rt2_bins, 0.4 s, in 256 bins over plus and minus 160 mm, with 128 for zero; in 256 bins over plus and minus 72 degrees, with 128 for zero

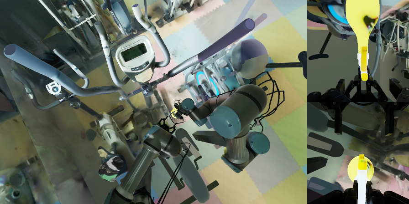R 381 -195 844, 0 0 -100, 95 32 0, 16. L 351 -104 843, 32 -95 -1, 95 32 0, 81. Camera 357 71 2074, 16 -10 -98, -52 -85 0

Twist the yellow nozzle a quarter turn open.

0 128 128 128 128 128 128 255 134 110 129 128 128 127 168
